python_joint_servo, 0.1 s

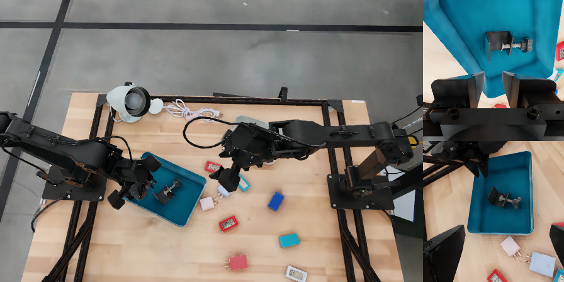R joints 5 97 94 -44 2 29, -22 2 287, 0 70 -72, 90 -32 -30, 72. L joints -11 62 40 -45 1 32, -52 224 126, -9 -38 -92, 72 -66 20, 25. Camera -302 10 1039, 42 2 -91, 3 -100 0
right.servo_j([0.084, 1.685, 1.645, -0.771, 0.043, 0.499])
right.gripper.move(0.072)
left.servo_j([-0.194, 1.078, 0.705, -0.785, 0.013, 0.567])
left.gripper.move(0.025)

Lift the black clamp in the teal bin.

left.servo_j([-0.197, 1.438, 0.930, -0.927, 0.008, 0.583])
